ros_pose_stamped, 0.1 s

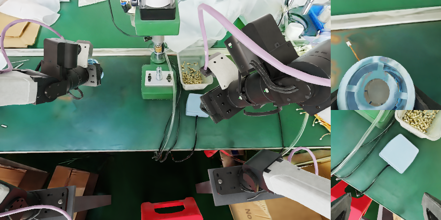R 188 -210 189, 36 19 -91, 47 -88 0, 72. L 402 147 82, 72 -15 -68, -21 -98 -1, 52. Camera -9 -54 580, 42 -6 -90, -11 -99 2
right_pose: {position: {x: 0.1876, y: -0.2104, z: 0.1888}, orientation: {x: -0.949, y: -0.239, z: -0.201, w: 0.050}}
right_gripper: {position: 0.0718}
left_pose: {position: {x: 0.4024, y: 0.1468, z: 0.0820}, orientation: {x: 0.912, y: -0.099, z: 0.397, w: 0.037}}
left_gripper: {position: 0.0518}

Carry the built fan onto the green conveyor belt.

right_pose: {position: {x: 0.1874, y: -0.2103, z: 0.1890}, orientation: {x: -0.949, y: -0.238, z: -0.202, w: 0.050}}
right_gripper: {position: 0.0725}
left_pose: {position: {x: 0.4483, y: 0.1483, z: 0.0884}, orientation: {x: 0.903, y: -0.115, z: 0.411, w: 0.053}}
left_gripper: {position: 0.0492}
